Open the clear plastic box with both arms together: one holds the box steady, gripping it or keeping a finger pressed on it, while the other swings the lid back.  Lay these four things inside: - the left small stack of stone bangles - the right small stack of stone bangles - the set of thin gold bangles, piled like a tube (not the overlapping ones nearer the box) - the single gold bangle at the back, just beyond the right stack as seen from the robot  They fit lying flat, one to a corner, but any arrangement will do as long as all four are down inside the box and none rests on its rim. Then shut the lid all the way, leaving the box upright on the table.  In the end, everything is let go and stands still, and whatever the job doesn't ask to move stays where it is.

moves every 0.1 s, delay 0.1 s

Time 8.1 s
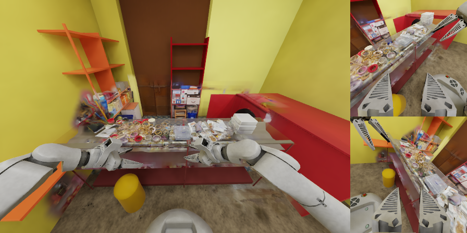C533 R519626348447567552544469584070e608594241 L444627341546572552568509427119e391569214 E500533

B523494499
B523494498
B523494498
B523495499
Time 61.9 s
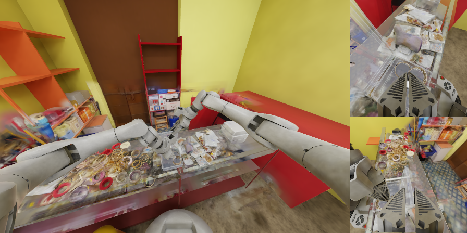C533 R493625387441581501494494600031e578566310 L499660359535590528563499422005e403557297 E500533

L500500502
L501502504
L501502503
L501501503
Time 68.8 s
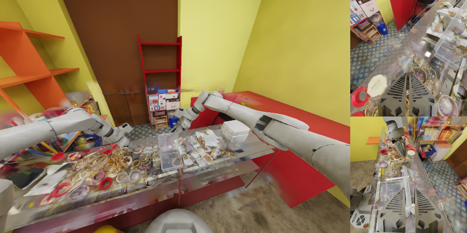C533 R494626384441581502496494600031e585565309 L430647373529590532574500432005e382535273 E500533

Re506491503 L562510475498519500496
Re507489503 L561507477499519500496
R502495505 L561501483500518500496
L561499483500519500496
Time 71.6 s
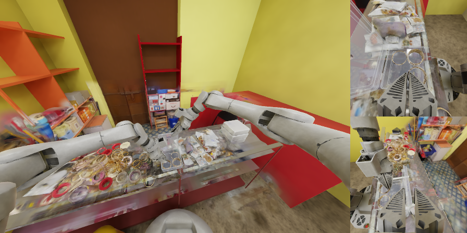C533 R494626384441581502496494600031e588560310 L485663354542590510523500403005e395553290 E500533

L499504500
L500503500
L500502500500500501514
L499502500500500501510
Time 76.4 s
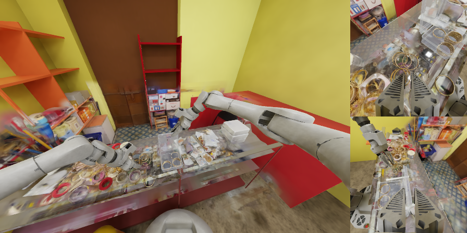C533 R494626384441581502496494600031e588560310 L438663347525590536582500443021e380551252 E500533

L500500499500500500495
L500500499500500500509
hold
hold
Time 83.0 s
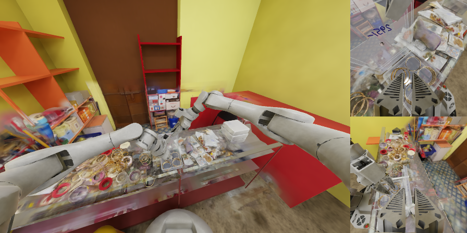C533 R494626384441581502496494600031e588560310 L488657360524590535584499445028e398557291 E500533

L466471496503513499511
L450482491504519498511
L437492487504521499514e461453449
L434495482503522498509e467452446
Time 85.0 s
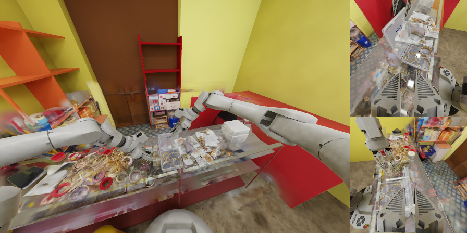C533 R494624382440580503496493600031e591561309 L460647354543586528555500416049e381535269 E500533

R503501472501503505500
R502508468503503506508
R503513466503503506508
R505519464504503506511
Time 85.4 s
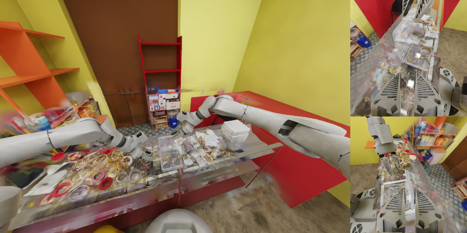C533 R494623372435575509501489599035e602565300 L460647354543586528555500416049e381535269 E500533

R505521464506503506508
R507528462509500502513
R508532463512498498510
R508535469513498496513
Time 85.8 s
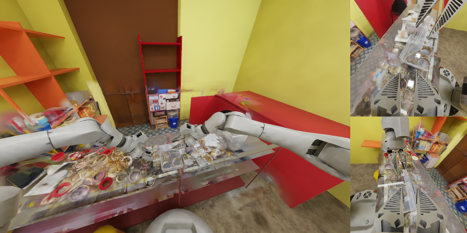C533 R496631360431570520504476597049e614570284 L460647354543586528555500416049e381535269 E500533

R507536473512498495510
R506532480510499495510
R505527485508500496506
R504521488505500497506
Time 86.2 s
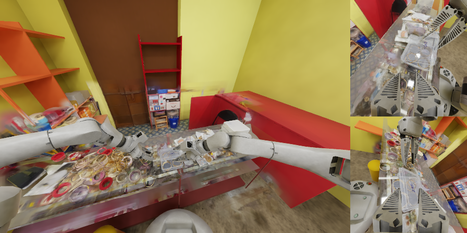C533 R498643352435570531500460591062e619572273 L460647354543586528555500416049e381535269 E500533

R505518489504500497500
R505510488e503504486
R506504484e506501486
R515489483
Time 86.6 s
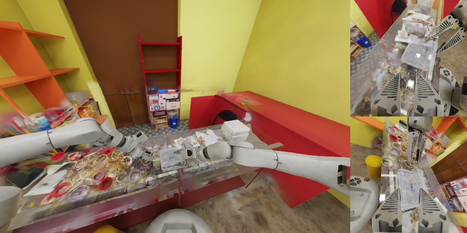C533 R500648347437570535499455589066e621573268 L460647354543586528555500416049e381535269 E500533

R524473487
R523473492
R518478494
R509488497
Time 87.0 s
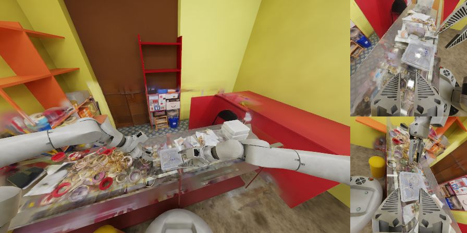C533 R507640342438570534499455589066e627566263 L460647354543586528555500416049e381535268 E500533

R503496500
hold
hold
hold
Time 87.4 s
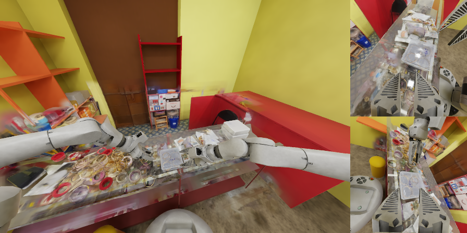C533 R509638342438570535499455589066e628563262 L460647354543586528555500416049e381535268 E500533

hold
hold
hold
hold
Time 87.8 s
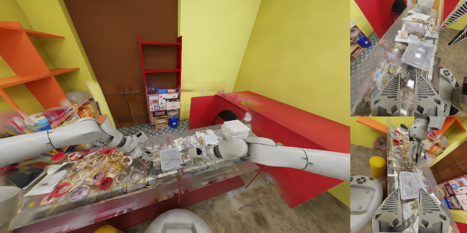C533 R509638342438570535499455589066e628563262 L460647354543586528555500416049e381535268 E500533

hold
hold
hold
hold
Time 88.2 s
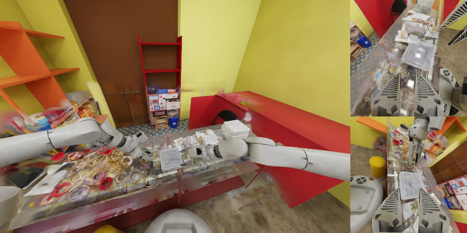C533 R509638342438570535499455589066e628563262 L460647354543586528555500416049e381535268 E500533

hold
hold
hold
hold
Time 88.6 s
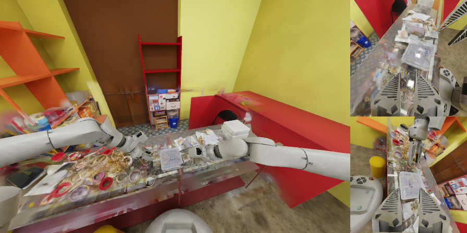C533 R509638342438570534499455589066e628563262 L460647354543586528555500416049e381535268 E500533

done
